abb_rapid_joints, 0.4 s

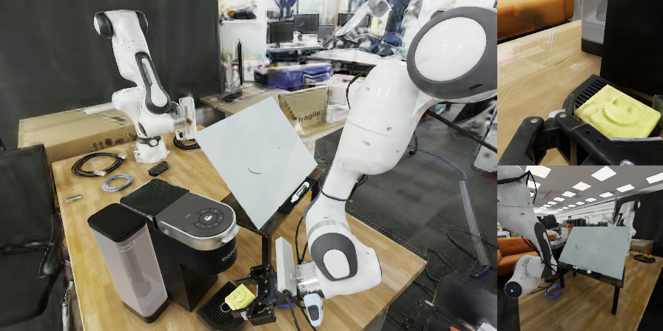R joints -22 49 19 -129 137 126 -9, 558 137 75, 72 58 -38, 62 -78 0, 78. Camera 244 414 698, 59 -64 -50, -75 -66 -3
MoveAbsJ [-21.6,49.2,18.8,-129.1,136.5,126.0,-9.3], vmax, fine, tool0;
g_MoveTo 77.8;

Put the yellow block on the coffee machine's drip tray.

MoveAbsJ [-20.6,51.0,19.1,-126.0,136.2,127.2,-8.2], vmax, fine, tool0;
g_MoveTo 38.1;
